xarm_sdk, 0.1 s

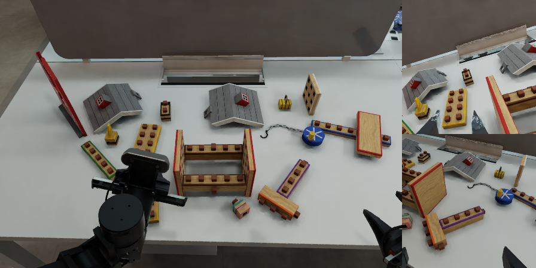R 239 -301 214, 84 44 -31, 46 -89 -1, 74. L 339 130 209, 99 -6 -13, -9 -96 -28, 26. Camera -1 -1 701, 64 4 -77, 2 -100 -3
right.set_servo_cartesian([238.8, -301.4, 214.3, -179.0, -71.8, 26.4])
right.set_gripper_position(720)
left.set_servo_cartesian([338.9, 130.1, 208.6, -114.6, -72.1, -69.9])
left.set_gripper_position(255)

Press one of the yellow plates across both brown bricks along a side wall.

right.set_servo_cartesian([238.8, -301.4, 214.4, -179.0, -71.8, 26.5])
right.set_gripper_position(726)
left.set_servo_cartesian([350.2, 132.3, 184.1, -119.0, -59.3, -69.0])
left.set_gripper_position(258)
